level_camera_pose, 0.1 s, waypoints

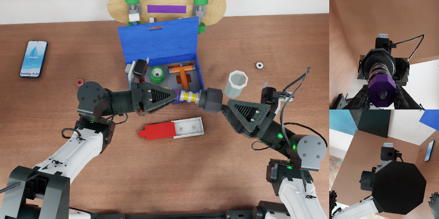R 146 608 246, -84 -13 53, 2 96 27, 90. L 8 612 278, 99 -6 11, -4 -98 -20, 24. Camera 891, -1 93 37, 100 1 0
R537652311416487553502596527090 L502653320599494511496402480024

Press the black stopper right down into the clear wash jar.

R536656311418486556495598518091 L502653319599494511496402482000
